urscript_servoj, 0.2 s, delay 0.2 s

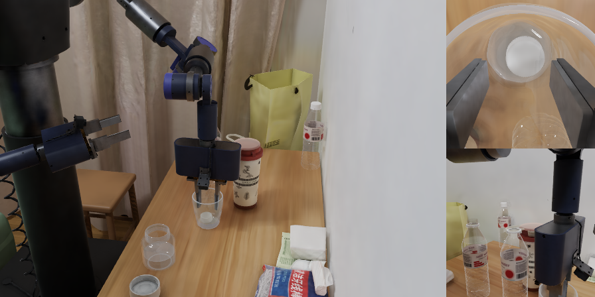R joints 78 -78 -151 -111 -106 45 97, 194 -50 274, 83 54 17, 54 -84 -1, 90. L joints 32 97 -13 -66 -55 89 8, 394 -14 62, -1 0 -100, -100 4 1, 38. Camera 581 -943 680, -14 89 -44, 99 16 0
servoj([1.3550, -1.3551, -2.6374, -1.9303, -1.8517, 0.7789, 1.6969]) # right
rq_move(0) # right
servoj([0.5640, 1.6871, -0.2198, -1.1456, -0.9606, 1.5452, 0.1409]) # left
rq_move(148) # left

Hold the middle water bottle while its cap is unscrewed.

servoj([1.3547, -1.3578, -2.6339, -1.9245, -1.8484, 0.7783, 1.6946]) # right
servoj([0.5168, 1.6805, -0.2538, -1.2117, -0.9933, 1.6226, 0.1076]) # left
rq_move(153) # left
